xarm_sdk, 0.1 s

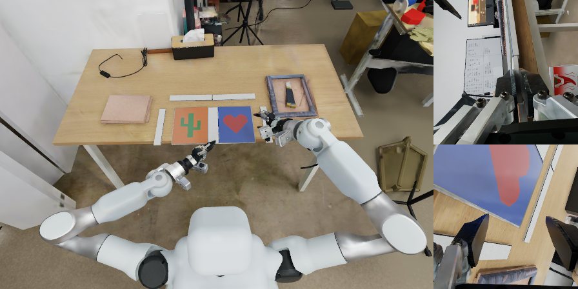R 537 -184 79, 68 45 -58, 49 32 82, 60. L 484 3 5, 66 -75 -2, -2 2 -100, 5. Camera -101 4 886, 55 -1 -84, -4 -100 -2
right.set_servo_cartesian([536.8, -184.0, 78.7, 125.4, -0.1, 123.3])
right.set_gripper_position(512)
left.set_servo_cartesian([484.1, 3.0, 4.8, -91.3, 0.0, -138.7])
left.set_gripper_position(43)

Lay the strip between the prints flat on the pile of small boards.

right.set_gripper_position(514)
left.set_servo_cartesian([484.3, 3.8, 4.0, -91.5, -0.1, -138.7])
left.set_gripper_position(0)
